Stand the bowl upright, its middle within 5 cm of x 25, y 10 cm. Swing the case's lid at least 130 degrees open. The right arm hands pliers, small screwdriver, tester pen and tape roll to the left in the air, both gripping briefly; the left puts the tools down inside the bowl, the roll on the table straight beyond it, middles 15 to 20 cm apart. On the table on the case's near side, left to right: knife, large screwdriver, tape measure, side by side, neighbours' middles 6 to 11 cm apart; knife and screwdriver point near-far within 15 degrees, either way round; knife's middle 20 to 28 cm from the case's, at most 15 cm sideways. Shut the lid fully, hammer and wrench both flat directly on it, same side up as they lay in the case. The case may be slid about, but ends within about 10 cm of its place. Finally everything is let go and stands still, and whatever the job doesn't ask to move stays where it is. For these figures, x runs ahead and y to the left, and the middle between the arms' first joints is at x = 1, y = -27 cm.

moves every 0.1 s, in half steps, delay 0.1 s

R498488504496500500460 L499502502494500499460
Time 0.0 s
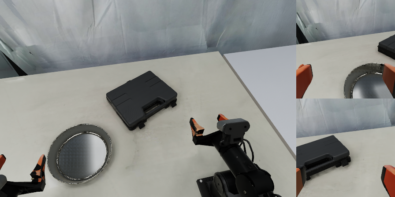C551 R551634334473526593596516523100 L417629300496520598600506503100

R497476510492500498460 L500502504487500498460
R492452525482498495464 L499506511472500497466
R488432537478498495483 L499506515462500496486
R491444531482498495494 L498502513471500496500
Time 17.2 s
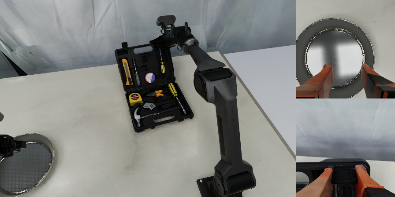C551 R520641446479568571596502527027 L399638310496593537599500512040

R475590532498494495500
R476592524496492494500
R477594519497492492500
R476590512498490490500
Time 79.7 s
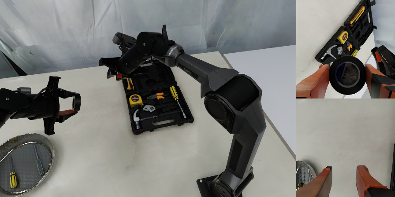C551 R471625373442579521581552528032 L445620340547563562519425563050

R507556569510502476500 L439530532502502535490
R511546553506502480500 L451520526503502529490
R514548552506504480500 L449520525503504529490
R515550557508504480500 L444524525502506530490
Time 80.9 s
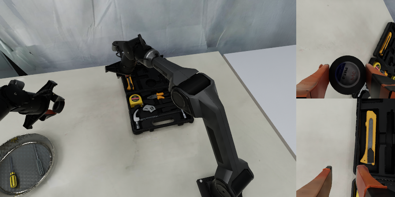C551 R476650399471590533593519531032 L422635348522580556552442563050

R530556560510506476500 L433530522499510533490
R525544547507506481500 L443522518499508529490
R524538537506504483500 L439526518498510530490
R521530533507504486500 L431532521498514535490
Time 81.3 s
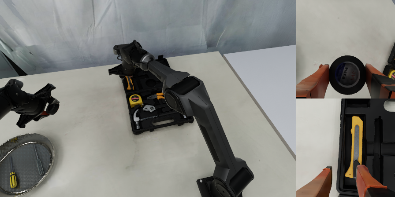C551 R479659406482591537595507530032 L415641350513584553562451562050

R519524532508504488500 L429532520499514533490
R516516522505504491500 L426536518496516534490
R511506513 L421538518495518536490
R508498506 L426534516494516533490
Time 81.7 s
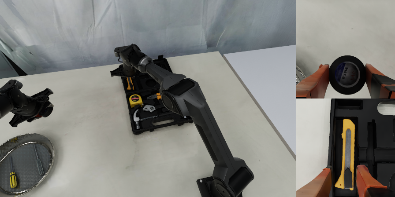C551 R481663410487591540596501529032 L405648352504587549573464558050

R507496504 L425536515493518535490
R507498504 L422538516493520535490
R505498503 L429534515494520533490
R505498503 L428538513492522532490
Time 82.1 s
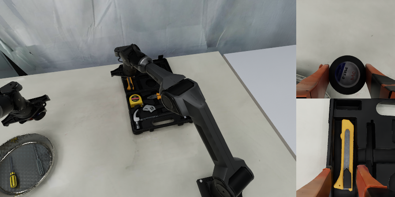C551 R481663411488591540596500529032 L394656353494590544582480553050

R504498502 L428540513492522532490
L435534512493520528490
L450538510496516521490
L463536510499512515490
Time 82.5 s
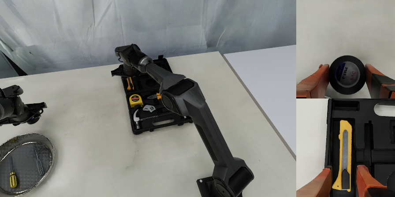C551 R482663411488591540596500528032 L385664354486591539589494545050

L472532510501510512490
L481530506500506509490
L487528503
L490524502
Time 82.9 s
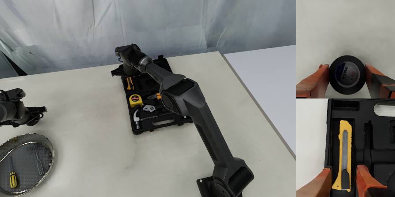C551 R482663411488591540596500528032 L382669355484591539592499540050

L493520501
L495516502
L495510502
L495512502
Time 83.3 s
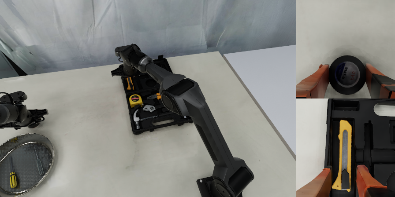C551 R482663411488591540596500528032 L382673355483591539591500541050

L495514502
L495512502
L497508501
L496502503
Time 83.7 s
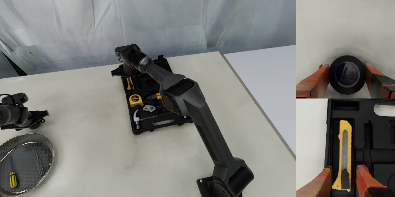C551 R482663411488591540596500528032 L382675355483591539591500541050

L496500503
L496498503
L496498503
hold
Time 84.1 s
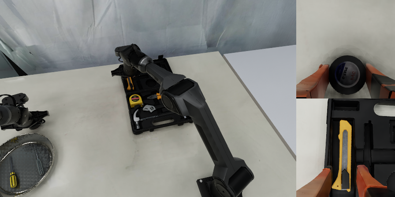C551 R482663411488591540596500528032 L382676355483591539591500540050

L497498501502500501514
L498500499500500500513
L498500499500500500511
hold
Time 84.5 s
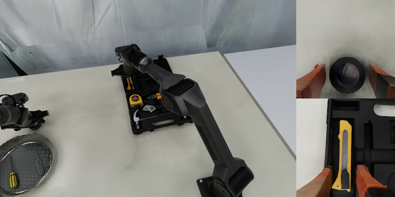C551 R482663411488591540596500528032 L382675355483590540592500540061

hold
hold
hold
hold
hold
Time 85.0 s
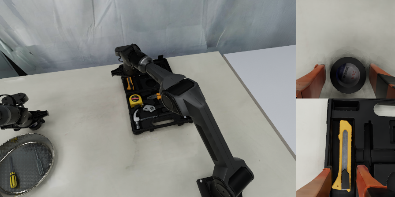C551 R482663411488591540596500528032 L381675355483590540592500540061

hold
R499510506 L500488500
R498520513 L501478498
R497540523502502501500 L499452497
R494560533 L498428499
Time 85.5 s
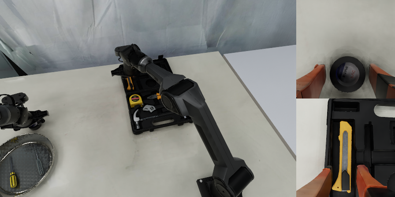C551 R481664412488591540596500528032 L382674355483590539592500539061

R496558529 L497416501
R494544524 L498418504
R495526518 L499430502
R493514514 L500446500
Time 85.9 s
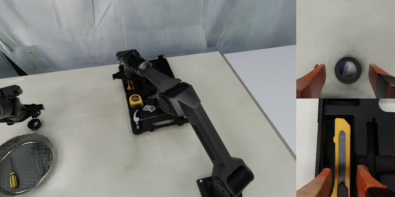C551 R482672414490591539596499527032 L381663355483590539592500539061

R494512512 L498454499
R495512511 L498460499
R495512511 L499462502
R496512512 L499466502
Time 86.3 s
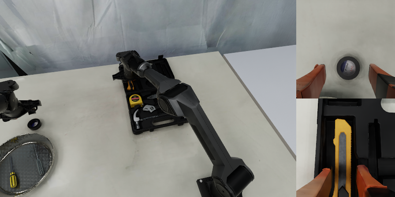C551 R481674415489591540596499527032 L381657355483591539592500539061

R496510512 L499468502
R495510511 L499468502
R495508509 L498472504
R495510511 L498478504
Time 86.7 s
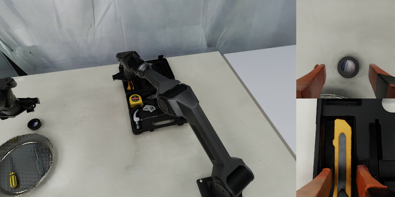C551 R481675415489591540596500527032 L381654355483591539592500539061

R496512512 L499482502
R496510512 L499484502
R498508508 L499484502
R498508508 L499488502
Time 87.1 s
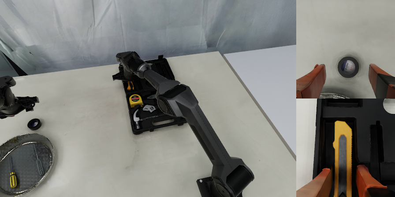C551 R481675416489591541596500527032 L381653355483591539592500540061

R497508505 L499494502
R497506505
R498506504
R499504502
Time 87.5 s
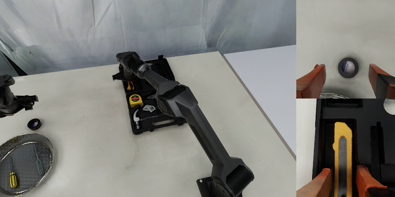C551 R481676417489591541596500527032 L381652355483590539592500540061

hold
R499502502500500500468
R500502500500500500468
R503502499498500499478
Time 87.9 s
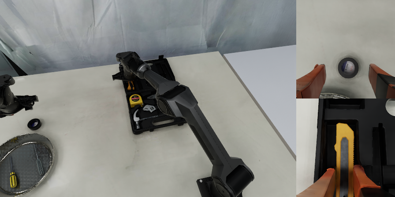C551 R480676417488590541596500527022 L381652355483590539592500540061

R500504500498500499478
R500502500500500500478
hold
hold
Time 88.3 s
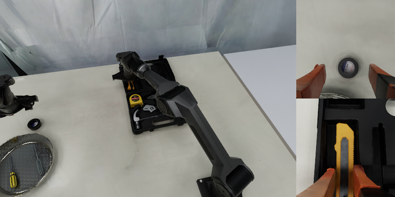C551 R480676417489591541596500527022 L381652355483590539592500540061

hold
hold
hold
hold
